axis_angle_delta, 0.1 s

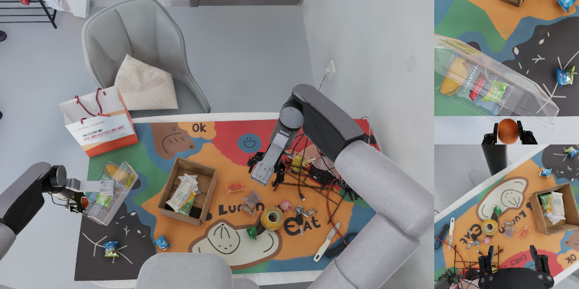R 372 -184 303, -28 20 -94, 56 83 0, 70. L 371 404 86, 1 0 -100, -100 -2 -1, 37. Camera 47 -30 1237, 42 -2 -91, -4 -100 1

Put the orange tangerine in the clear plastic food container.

right position: 0.0 0.0 0.0; rotation: 0.50 0.48 -0.72 0.1; gripper: 7.0
left position: -0.2 0.1 -1.3; rotation: 0.27 0.79 0.55 0.4; gripper: 3.0
